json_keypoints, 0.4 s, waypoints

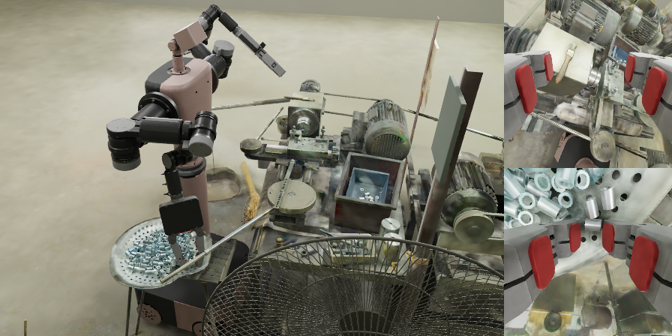R 207 -387 23, 28 -24 -93, 80 60 8, 35. L 261 496 454, 78 0 -63, 30 -87 38, 106. Camera 851 -1469 1318, -29 77 -56, 94 35 0
{"right": {"points": [173.8, -358.0, 134.6, 185.3, -403.3, 20.8, 228.6, -370.6, 25.2]}, "left": {"points": [167.8, 495.9, 529.2, 280.5, 440.8, 478.0, 242.4, 550.8, 430.4]}}

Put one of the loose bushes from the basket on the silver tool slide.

{"right": {"points": [173.2, -358.2, 134.3, 185.4, -403.2, 20.4, 228.6, -370.7, 25.2]}, "left": {"points": [167.8, 495.8, 529.3, 280.5, 440.6, 478.1, 242.4, 550.9, 430.5]}}
